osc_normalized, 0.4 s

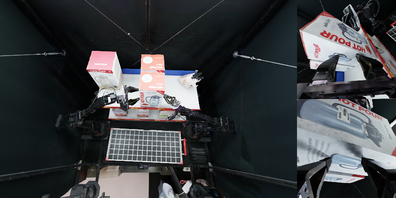R 136 -113 576, 51 84 20, -39 1 92, 55. L 132 54 586, 30 -93 -19, -54 0 -84, 55. Camera -216 -6 1286, 41 -1 -91, 2 -100 2

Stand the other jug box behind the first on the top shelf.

[0.007, 0.009, -0.048, -0.015, 0.008, 0.000, -1.00, 0.009, 0.034, -0.005, 0.005, -0.006, 0.010, -1.00]
